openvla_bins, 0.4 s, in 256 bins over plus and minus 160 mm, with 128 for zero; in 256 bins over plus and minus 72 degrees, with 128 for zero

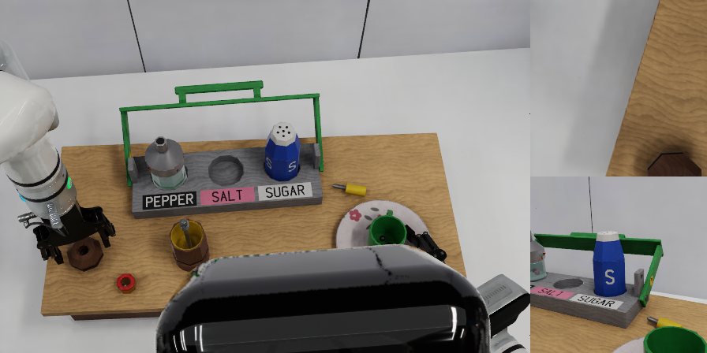R 176 98 913, -48 -56 68, 86 -44 25, 60. L -251 94 895, 0 50 86, 93 -32 19, 60. Camera 971, 0 -50 -87

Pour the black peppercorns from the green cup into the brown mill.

126 126 130 128 128 127 36 128 128 128 128 128 128 255
